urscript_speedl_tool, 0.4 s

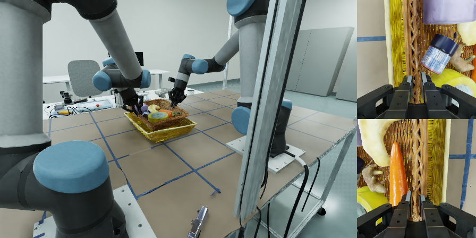R -28 317 992, -31 93 -20, 78 37 51, 10. L -217 319 867, 31 93 20, 78 -37 51, 10. Camera 440, 0 38 93, 100 0 0

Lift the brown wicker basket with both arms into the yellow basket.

speedl(in_tool([0.004, 0.031, 0.049, 0.00, 0.00, 0.00]), a=5) # right
rq_move(254) # right
speedl(in_tool([0.003, -0.011, 0.058, 0.00, 0.00, 0.00]), a=5) # left
rq_move(255) # left
